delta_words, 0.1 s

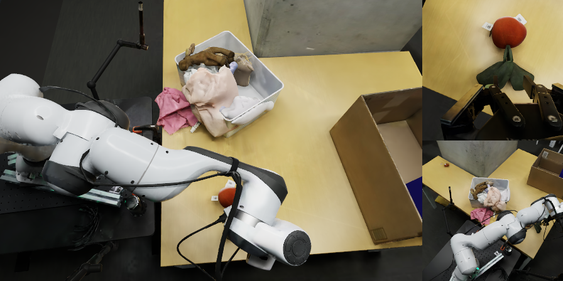R 122 902 154, -17 94 31, 89 1 46, 46. Camera 1017, 1 89 45, 100 -1 0

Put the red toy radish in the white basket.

R left 1 away 3 tipaway 0 close 1
